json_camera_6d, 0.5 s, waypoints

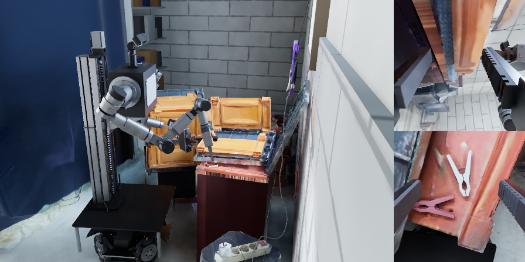R 81 134 1871, 23 90 37, 4 37 -93, 61. L -2 85 2143, 58 25 -78, -8 -93 -36, 42. Camera 840, 0 -94 -34
{"right": {"position": [0.081, 0.134, 1.871], "rotation": [0.972, -0.232, -0.047, 0.043, 0.369, -0.929], "gripper": 0.061}, "left": {"position": [-0.002, 0.085, 2.143], "rotation": [0.814, -0.267, 0.516, -0.077, -0.930, -0.360], "gripper": 0.042}}

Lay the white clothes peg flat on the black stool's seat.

{"right": {"position": [0.086, 0.131, 1.874], "rotation": [0.976, -0.219, -0.010, 0.068, 0.345, -0.936], "gripper": 0.058}, "left": {"position": [-0.002, 0.085, 2.143], "rotation": [0.814, -0.271, 0.514, -0.081, -0.929, -0.361], "gripper": 0.042}}
